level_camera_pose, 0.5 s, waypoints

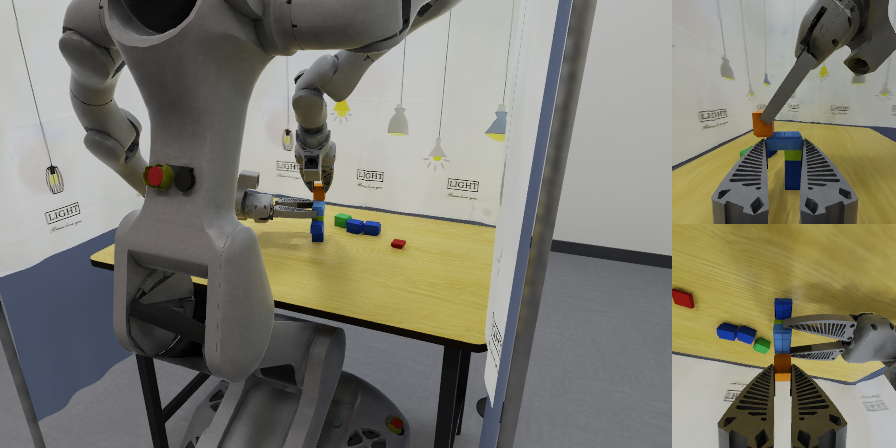R -47 389 1227, 3 80 59, -100 0 5, 28. L -64 445 1204, 100 5 -5, -5 0 -100, 64. Camera 529, 0 38 93, 100 0 0
R488597557503580559400500505028 L484611551600505495495500400064

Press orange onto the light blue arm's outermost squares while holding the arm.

R497588561510586550405493531000 L484611551600505495495500400080
